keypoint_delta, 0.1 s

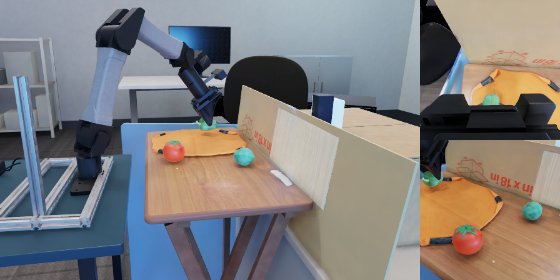R -8 272 1170, 57 81 11, 24 -4 -97, 37. Camera 317, 0 28 96, 100 -1 0

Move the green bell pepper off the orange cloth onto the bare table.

R499469491508495491500498518
